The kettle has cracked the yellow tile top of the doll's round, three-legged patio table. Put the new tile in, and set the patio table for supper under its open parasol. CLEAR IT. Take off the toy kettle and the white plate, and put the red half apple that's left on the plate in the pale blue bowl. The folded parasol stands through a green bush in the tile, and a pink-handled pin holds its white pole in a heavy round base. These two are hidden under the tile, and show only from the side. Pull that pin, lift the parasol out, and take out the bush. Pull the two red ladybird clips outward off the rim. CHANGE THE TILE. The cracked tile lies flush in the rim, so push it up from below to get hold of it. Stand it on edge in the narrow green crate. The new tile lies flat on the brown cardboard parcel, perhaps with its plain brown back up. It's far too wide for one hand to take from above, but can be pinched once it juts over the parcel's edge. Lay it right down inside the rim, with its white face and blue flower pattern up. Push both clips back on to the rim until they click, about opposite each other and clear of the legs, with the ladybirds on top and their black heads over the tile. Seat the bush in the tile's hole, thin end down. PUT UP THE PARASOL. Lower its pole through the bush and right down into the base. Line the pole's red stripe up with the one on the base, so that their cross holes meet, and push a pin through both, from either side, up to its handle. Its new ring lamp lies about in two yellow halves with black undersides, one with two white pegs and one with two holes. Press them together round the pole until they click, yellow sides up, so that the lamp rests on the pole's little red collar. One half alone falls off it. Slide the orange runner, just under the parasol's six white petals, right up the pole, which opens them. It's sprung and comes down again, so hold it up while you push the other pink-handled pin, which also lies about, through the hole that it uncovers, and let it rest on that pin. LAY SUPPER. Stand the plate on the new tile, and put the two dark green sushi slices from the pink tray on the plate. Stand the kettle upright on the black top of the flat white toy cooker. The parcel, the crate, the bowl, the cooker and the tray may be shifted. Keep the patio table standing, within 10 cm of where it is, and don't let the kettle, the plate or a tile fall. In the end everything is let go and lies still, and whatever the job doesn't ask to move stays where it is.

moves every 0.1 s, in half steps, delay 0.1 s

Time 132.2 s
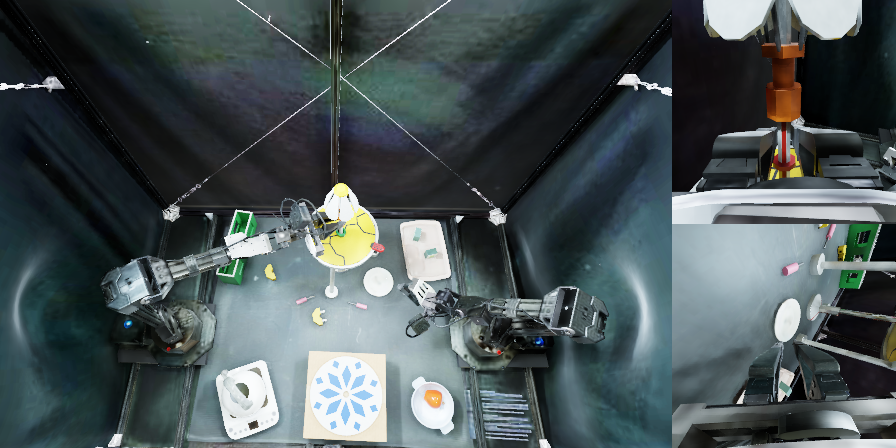C563 R556796341434565538444424533014 L512731371593506536464501593010

R511516498500498493500 L500504500
R511518495497498493500 L500504500
R511518495497500493500
R511516498497500493500 L500504500
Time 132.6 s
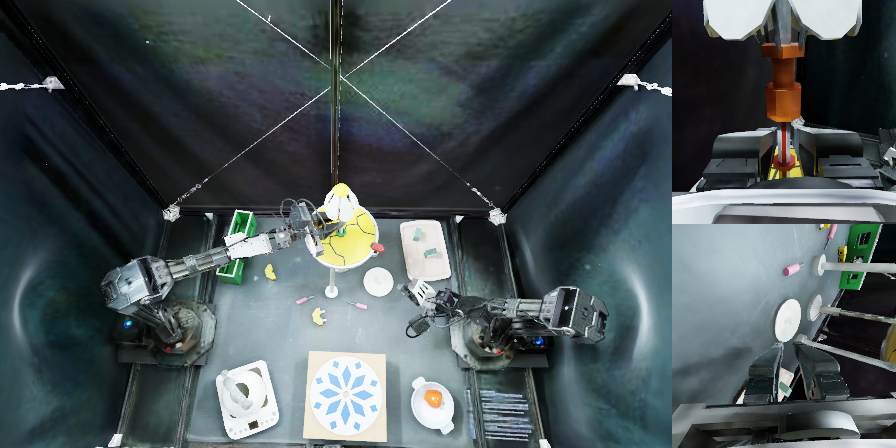C563 R556796340434565538443424532014 L512731371593506536464501593010

R511518498497500493500 L500504500
R511516498 L500504500
R511516498 L500504500
R511516498 L501504498
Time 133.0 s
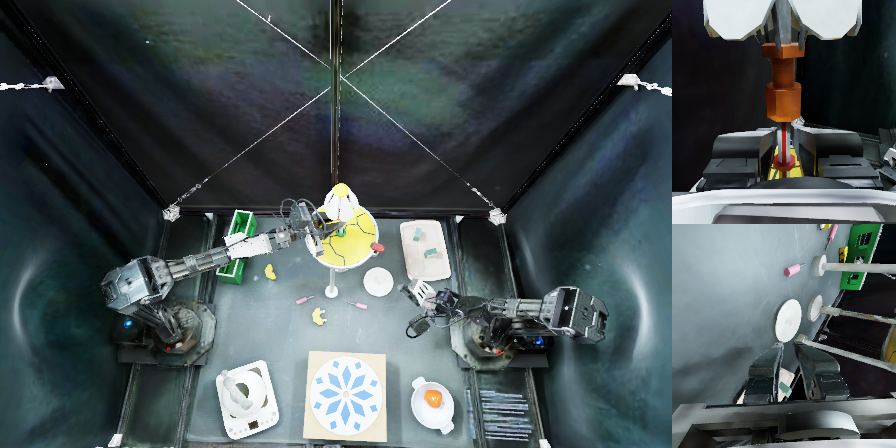C563 R556796340435566538443424532014 L512731371593506536464501593010

R511516498 L500504500
R510516499 L501504498
R511516498499500494531 L500500500
R510514499499500494531 L502498501500502500491
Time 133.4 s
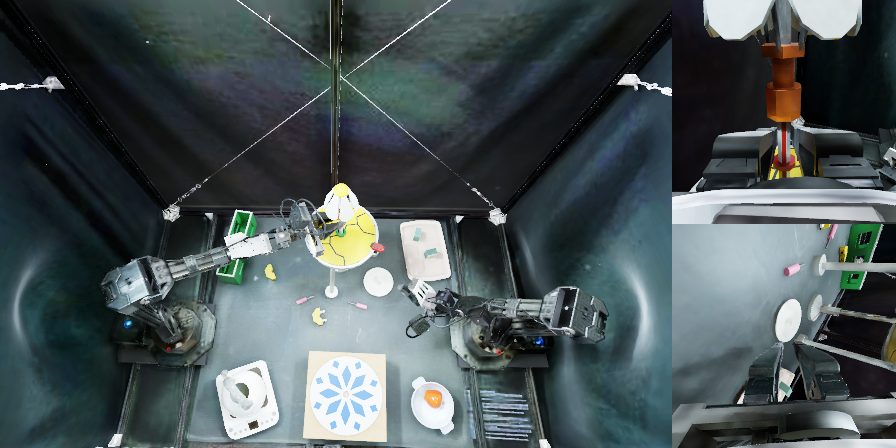C563 R556796340434565538443424532020 L512731371593506536463501593010

R511516498499500494518 L499482502499500497491
R511518498497500493500 L499468502501500496491
R511518498497500493500 L499458502
R513518499497502493500 L498450503
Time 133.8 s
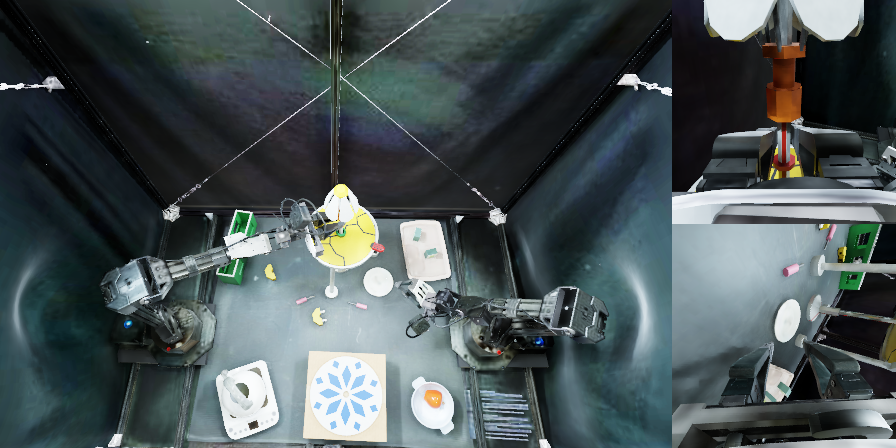C563 R556796340434565538443424532044 L512731371593508536464501593010

R513518499497502493500 L497434501504500493491
R513518499497500493500 L496422502506500492491
R511518498499500494500 L497404501505498489491
R513518499497502493500 L498388499505494489491
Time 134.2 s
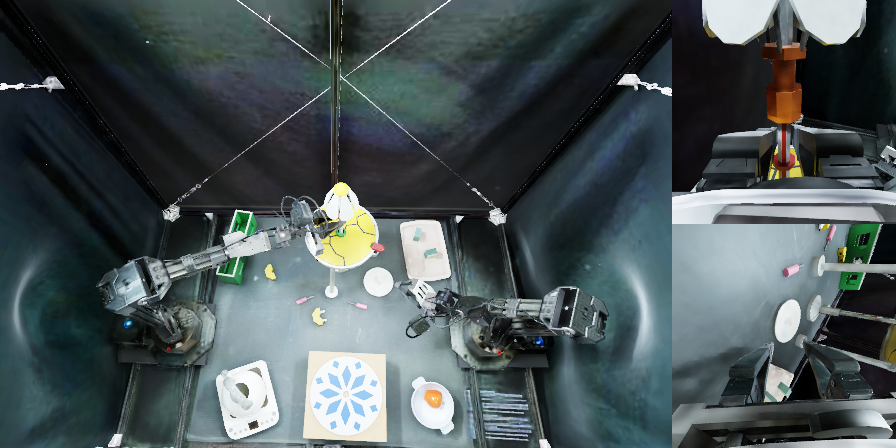C563 R556796340434565538443424532044 L512729371593510536464502593010

R514518497498502492500 L499378497507490490491
R514520497498500492500 L498368496508488488491
R511516495497498493500 L497390498508490488491
R511516495497498493500 L497392498505492489491
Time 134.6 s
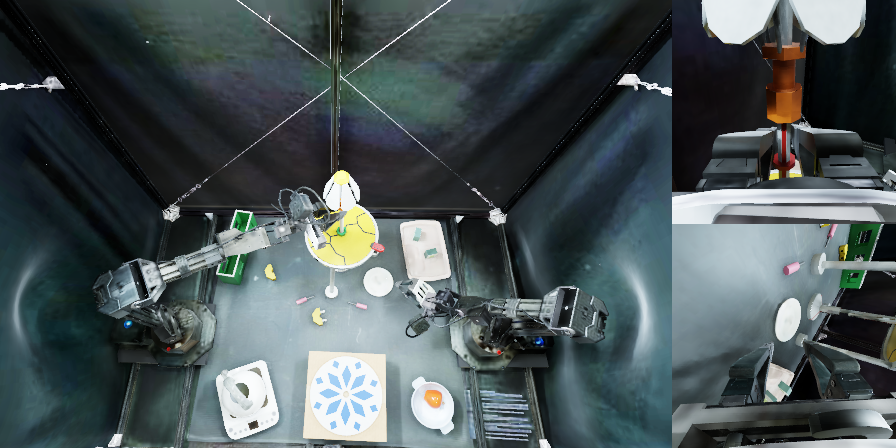C563 R556796340435565538443424532044 L512716371590510542458501591010

R511516498499500494500 L495384497504492491491
R512516501 L494398494505494489491
R513518499497502493500 L497398498507498490491
R513518499497502493500 L499400504504500493491
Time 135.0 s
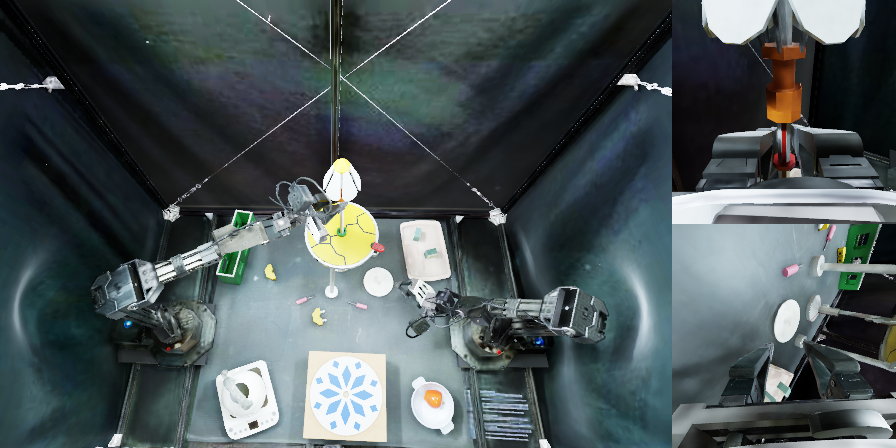C563 R555795340434565538444424532044 L512706372588510546454502589010

R513518499497502493500 L501388503504504493491
R512518496497500493500 L501384503501508491491
R512518496497498493500 L498412506499506490491
R512518496498500492500 L496412499498510492491
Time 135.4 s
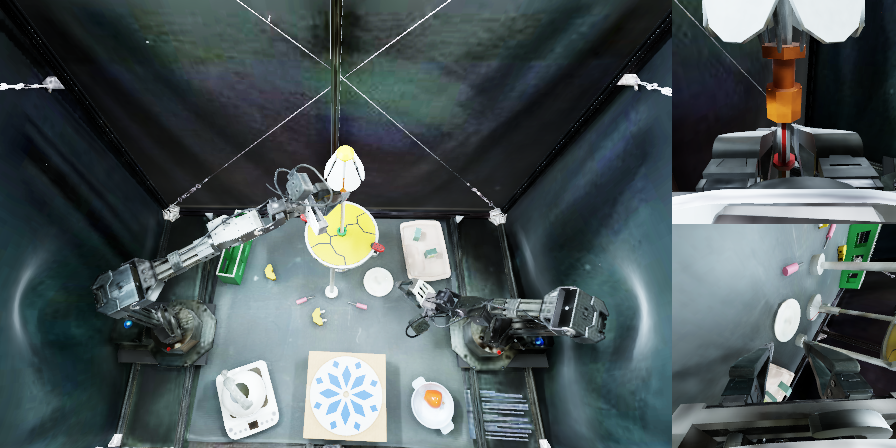C563 R556796340434565538444424532044 L512693371590510543457500590010

R513518499497500493500 L498408492496514495491
R513518499497502493500 L496418471488516499491
R513516499499500494500 L494438451483518503491
R513516499499500494500 L488470435479516510491
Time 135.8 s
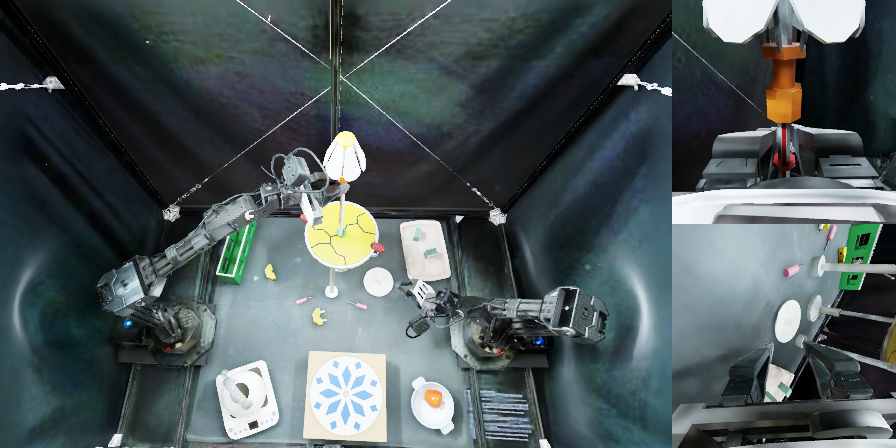C563 R556796340434565538443424532044 L512683368593514534465504593010

R513518499497502493500 L482488423476514515491
R513518499497502493500 L484486441484510509491
R513518499497502493500 L486484452492508504491
R513518499497500493500 L486490460494506506491
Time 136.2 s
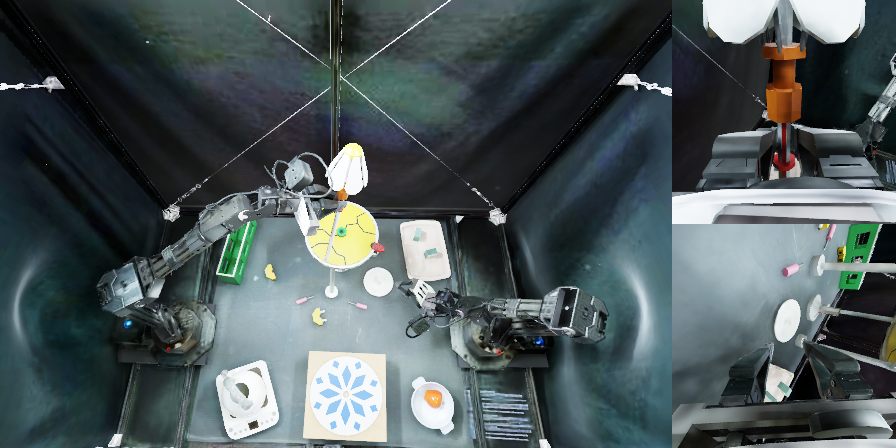C563 R556796340434565538444424532044 L510686359592530524471514595010

R513518499497500493500 L488500461492506509491
R513518499497500493500 L492508454491506511491
R514518500497502493500 L493522452491506513491
R512518501497502493500 L496534452492508516491
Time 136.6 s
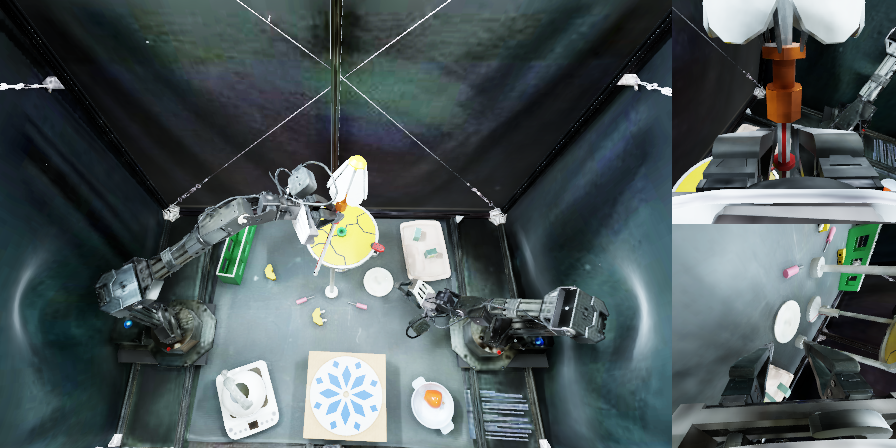C563 R555796340434565537443424532044 L509692353589541519471518594010

R514518500497502493500 L499544454491508521491
R513518499499502494500 L499548454491508521491
R513518499497502493500 L502556453493506522491
R514518500498502492500 L505554460495506518491
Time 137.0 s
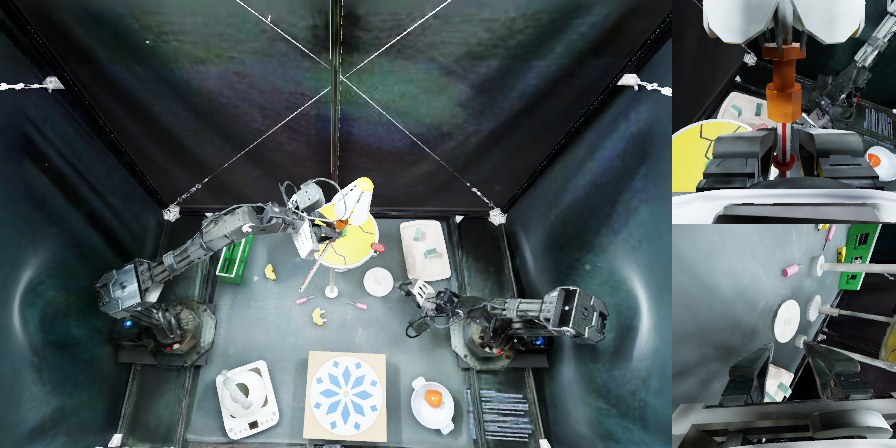C563 R555795340434565538444424532044 L508702346583554513473520594010

R514518497498500492500 L507558461497508519491
R511516498499500494500 L507560461497508519491
R509516497 L508558467497506519491
R512518496497500493500 L507560464497506519491
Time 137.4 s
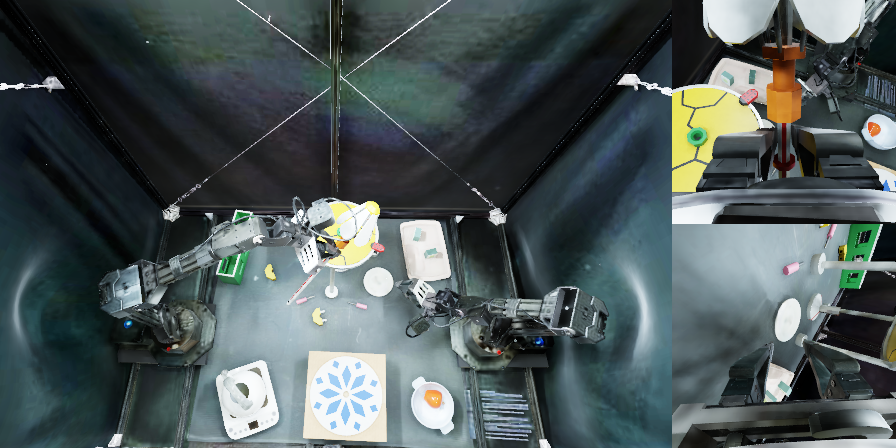C563 R556796341434565538444424532044 L507714339575566508474519595010

R512520496497500493500 L506560466499506519491
R512518496497500493500 L506556466499506519491
R512518496497500493500 L507532476501504510491
R512518496497500493500 L508526481500504507491
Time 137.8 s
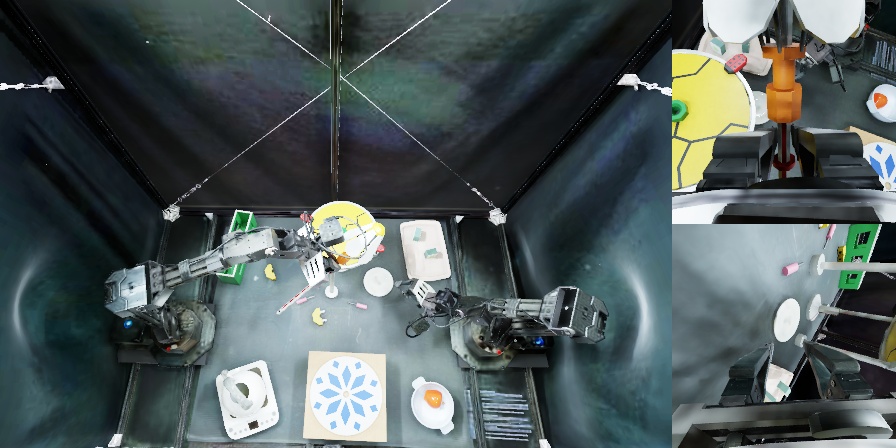C563 R556796341434565538444424532044 L507725334566575505474516595010

R512518496497500493500 L507524486501502506491
R512518496497500493500 L507522483501504506491
R512518496497500493500 L507518483499504504491
R514518497497502493500 L506512487
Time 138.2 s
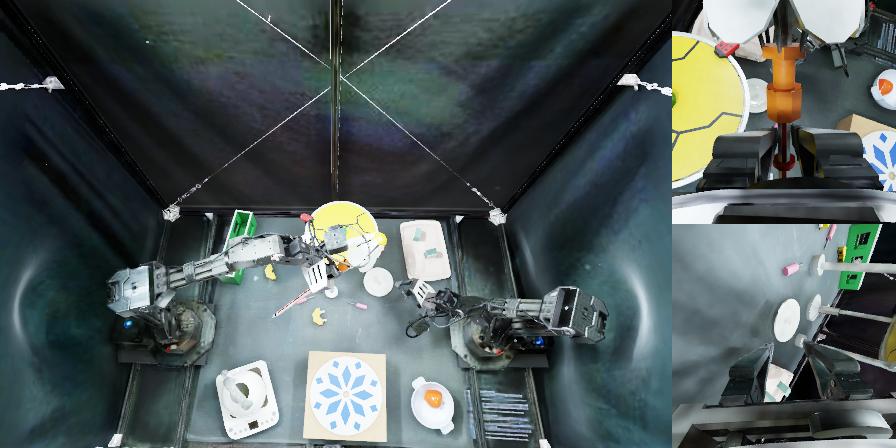C563 R556796341434565538443424531044 L507731331561579504475515596010

R514518497497502493500 L507508490501502503491
R512518496497500493500 L508506488
R512518493497498493500 L509506487501502503491
R511518495497498493500 L508504488
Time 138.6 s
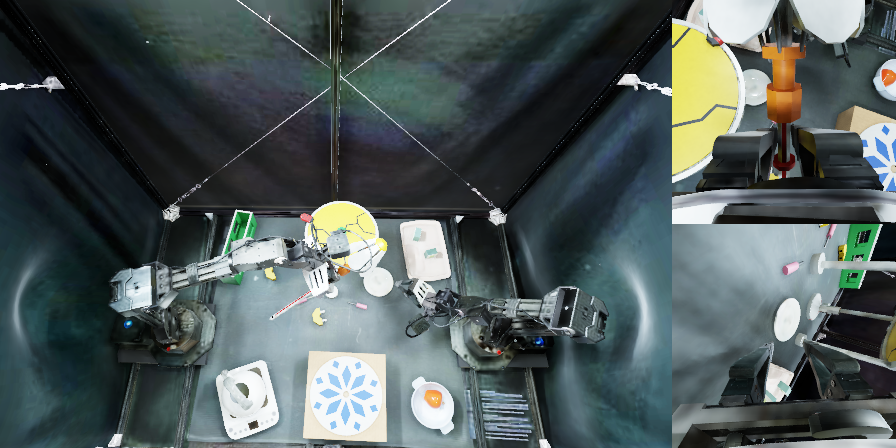C563 R556796341434565539444424532044 L506734330558581503475515596010

R512518496497500493500 L508502491
R514518497497502493500 L506496494
R513518499497502493500 L509492497
R512518496497500493500 L509488497
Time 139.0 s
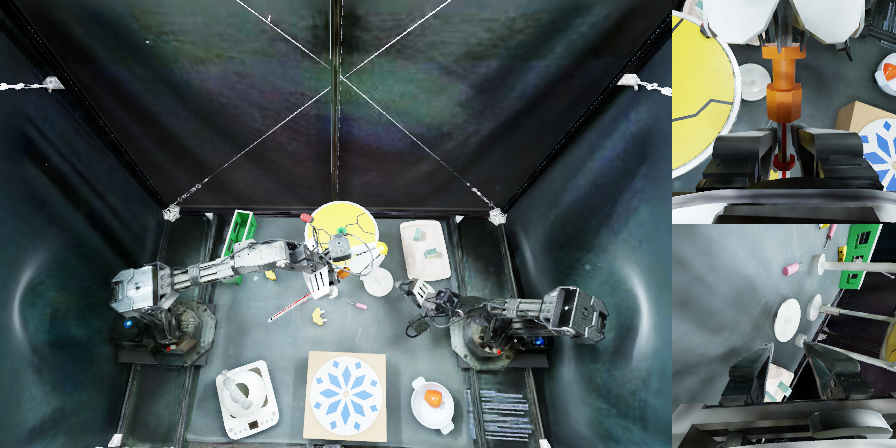C563 R556796341434565538444424532044 L506736329556583502475514596010

R512518496497500493500 L509488497
R512518496497500493500 L509488497
R512518496497500493500 L508486498
R511516498497500493500 L508488498
R512518496497500493500 L509488497
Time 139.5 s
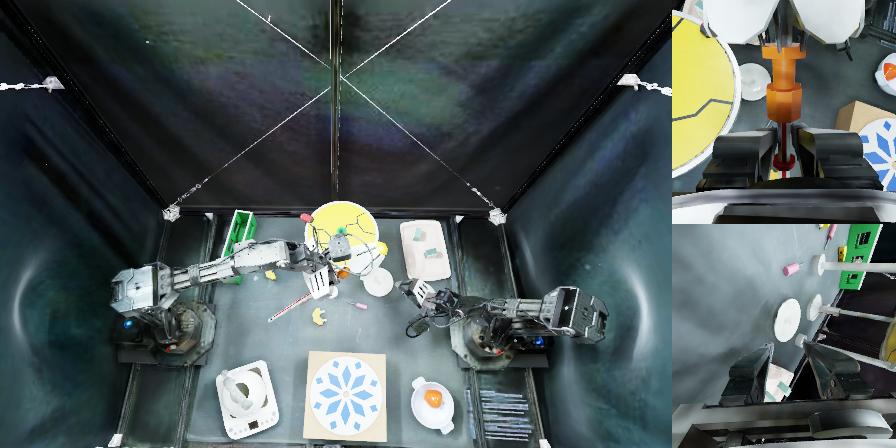C563 R556796340434565538443424532044 L506736329556583502475514596010

R511516498496502495500 L508488496
R511516498 L507488497
R511516498 L507488497
R511518498499500494500 L507488497
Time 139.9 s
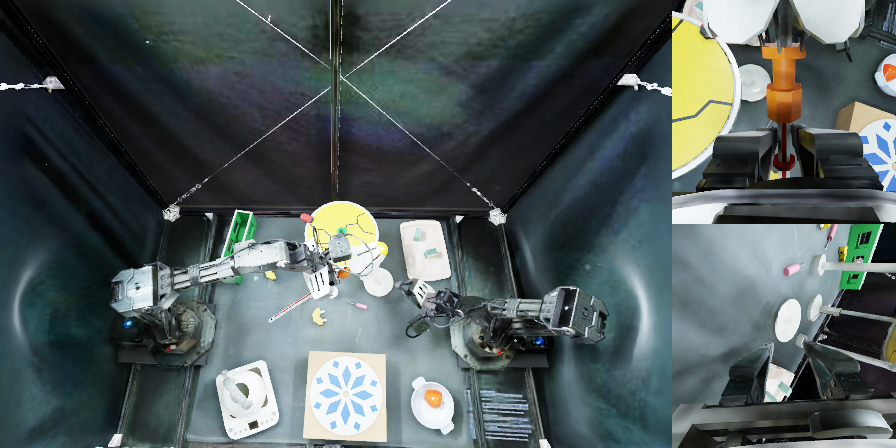C563 R556796340434565538443424532044 L507736329557582502475514596010

R511516498499500494500 L507490497
R511516498497500493500 L507488497
R512520496497500493500 L507488497
R513516499497502493500 L507490497
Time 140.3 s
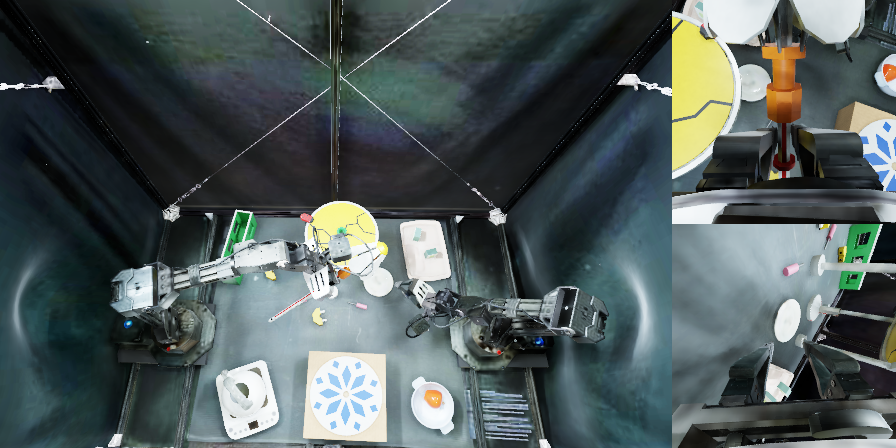C563 R556796340434565538443424532044 L507736329557582503475514596010

R514518497497502493500 L507490497
R514518497497500493500 L505490496
R511518498497500493500 L507488497
R511516498499500494500 L507490497
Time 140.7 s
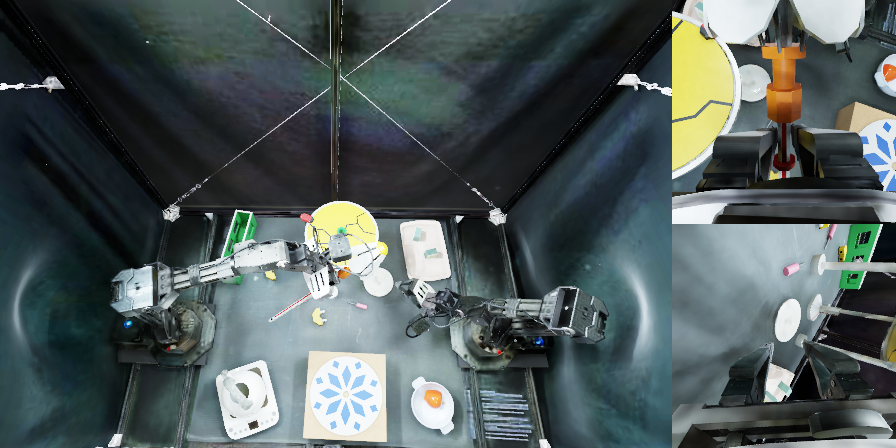C563 R556796340434565538443424532044 L507736329557582503475514596010

R513518499497500493500 L507488497
R511516498499500494500 L507490497
R513518499497502493500 L507490497
R513518499497502493500 L507490497
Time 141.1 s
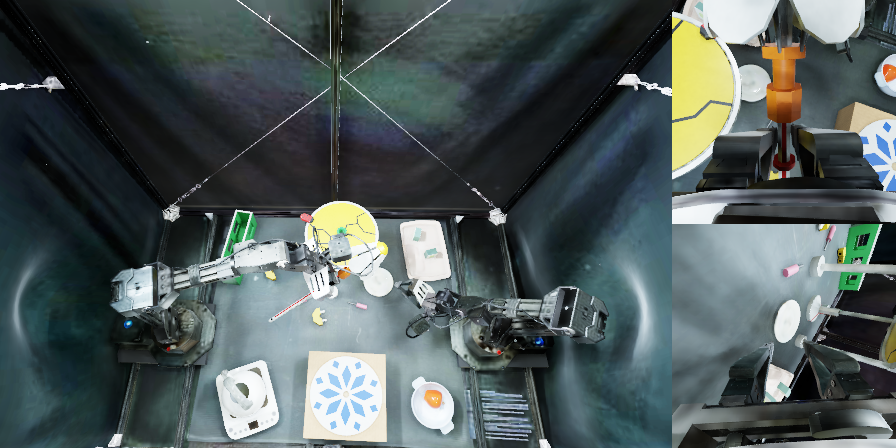C563 R555796340434565538444424532044 L507736329557582503475514596010

R514518497497500493500 L507490497
R512518496498500492500 L504516486501504506491
R513518499497500493500 L503544473500506514491
R511516498497500493500 L502556468499506516491
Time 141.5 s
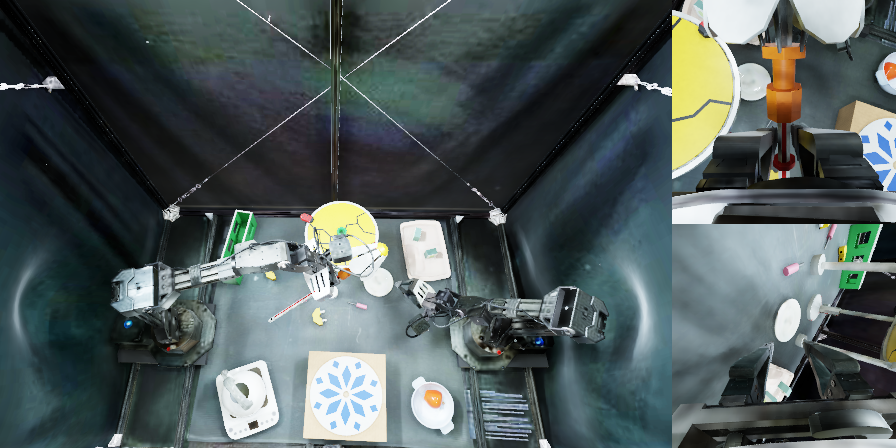C563 R556796340434565538443424532044 L507738328555584502475513596010

R511516498499500494500 L502564465501506517491
R512516501499502494500 L499566466501506520491
R513516499499502494500 L499562468501504517491
R513518499497500493500 L498562467501504517491
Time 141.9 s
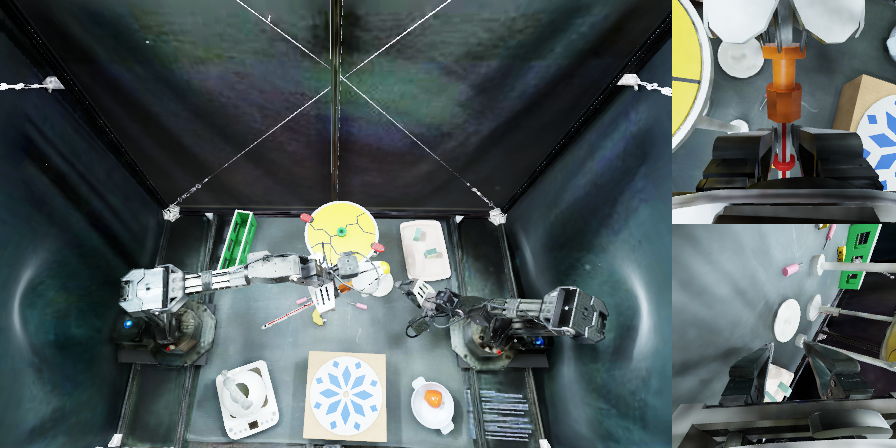C563 R556796341434565538444424532044 L506750323544590500477511597010

R512518496497500493500 L496566466501506517491
R514518497497500493500 L497562469501506517491
R514518497498500492500 L497562469502506518491
R513518499497500493500 L495566468502504518491
